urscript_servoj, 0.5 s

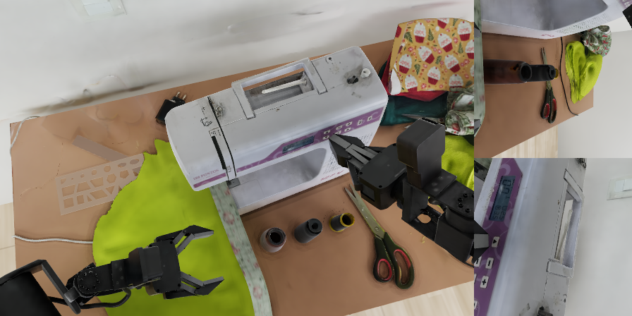R joints 5 -39 -9 -153 -60 70 -3, 373 -131 263, 65 57 -50, 66 -75 0, 0. L joints 46 57 -4 -146 17 15 -27, 193 68 150, 25 -86 -45, -96 -28 1, 74. Camera 164 25 808, 31 2 -95, 5 -100 0
servoj([0.0852, -0.6893, -0.1541, -2.6645, -1.0508, 1.2156, -0.0496]) # right
rq_move(255) # right
servoj([0.8024, 0.9955, -0.0706, -2.5568, 0.2964, 0.2645, -0.4748]) # left
rq_move(78) # left

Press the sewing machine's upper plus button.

servoj([0.1076, -0.7844, -0.1844, -2.5740, -1.0184, 1.1068, 0.0451]) # right
rq_move(77) # left
